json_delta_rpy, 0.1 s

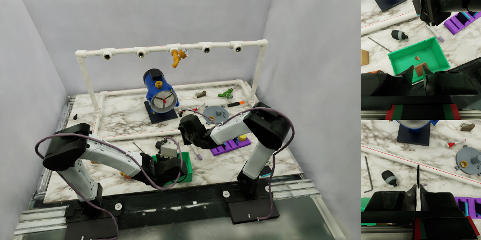R 288 -90 83, 83 23 -51, 30 -95 7, 6. L 123 -5 88, 81 -32 -50, -36 -93 1, 26. Camera -425 22 886, 71 -9 -70, -12 -99 0

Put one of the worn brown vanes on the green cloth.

{"right": {"position": {"x": 3.6, "y": 8.8, "z": -2.8}, "rotation": {"roll": 0.9, "pitch": -3.5, "yaw": -0.3}, "grip": 0.00}, "left": {"position": {"x": 0.1, "y": 1.7, "z": 11.6}, "rotation": {"roll": 0.4, "pitch": 0.0, "yaw": 0.0}}}
